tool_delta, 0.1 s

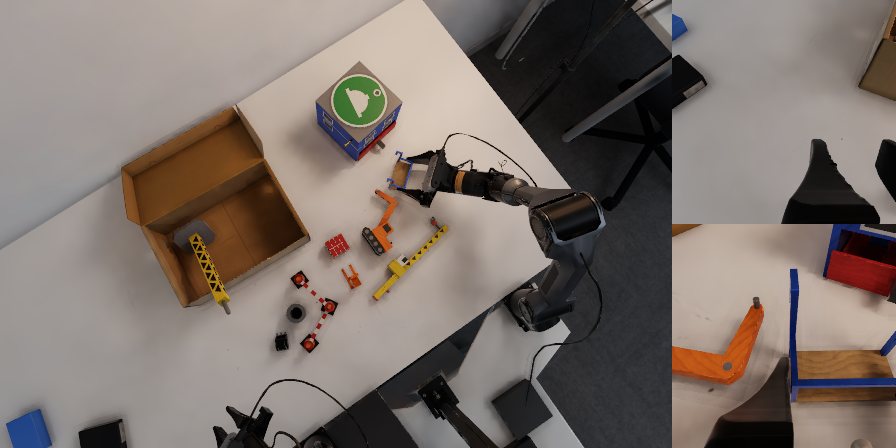R 178 1056 296, -80 54 27, 31 -1 95, 76. L -211 880 -240, -67 62 42, 54 2 84, 35. Camera 1088, 0 99 16, 100 0 0

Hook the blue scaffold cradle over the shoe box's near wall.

R549505477493504494458 L500500500500500500501
